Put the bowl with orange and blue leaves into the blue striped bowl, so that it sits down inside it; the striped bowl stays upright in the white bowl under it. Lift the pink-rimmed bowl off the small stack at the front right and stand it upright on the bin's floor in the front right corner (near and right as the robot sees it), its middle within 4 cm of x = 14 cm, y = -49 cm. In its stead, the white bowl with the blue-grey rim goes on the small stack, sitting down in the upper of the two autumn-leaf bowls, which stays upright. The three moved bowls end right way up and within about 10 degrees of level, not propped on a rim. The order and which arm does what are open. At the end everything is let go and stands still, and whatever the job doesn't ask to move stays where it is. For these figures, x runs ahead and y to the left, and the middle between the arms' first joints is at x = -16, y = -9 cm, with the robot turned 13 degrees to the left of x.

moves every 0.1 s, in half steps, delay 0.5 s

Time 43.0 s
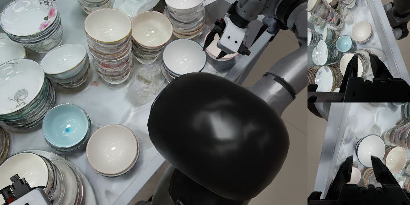C565 R538645355458589481414468540040e573593329 L450627262527581551552532421025e472593211

R497496503
hold
hold
hold
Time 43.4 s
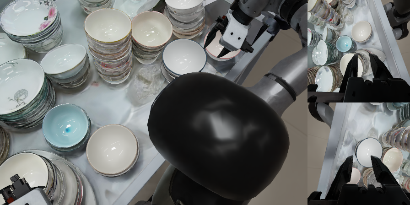C565 R537643354457588480414467540040e573592328 L450627262527581551552532421025e472593211

hold
hold
hold
hold
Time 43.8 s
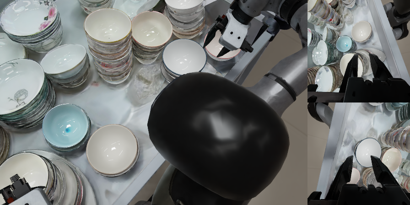C565 R537643354456588480415466540040e573592328 L450627262527581551552532421025e472593211

hold
hold
hold
hold
